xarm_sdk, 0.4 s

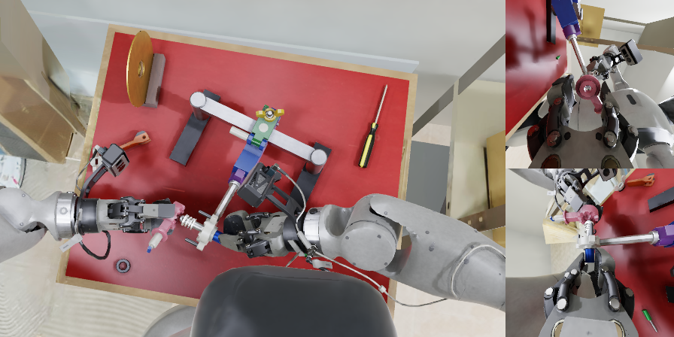R 246 79 172, -12 89 -44, 69 -25 -68, 18. L 268 176 166, 16 -99 -6, 14 -4 99, 44. Camera 179 26 1255, 16 2 -99, 13 -99 0
right.set_servo_cartesian([245.8, 78.7, 172.5, -122.5, -35.7, 27.7])
right.set_gripper_position(125)
left.set_servo_cartesian([268.4, 175.9, 165.9, 93.3, 7.3, 9.6])
left.set_gripper_position(312)

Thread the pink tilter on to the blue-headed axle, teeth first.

right.set_servo_cartesian([245.6, 78.9, 172.4, -122.5, -35.7, 27.7])
right.set_gripper_position(0)
left.set_servo_cartesian([264.2, 161.4, 164.1, 93.4, 7.4, 9.5])
left.set_gripper_position(0)
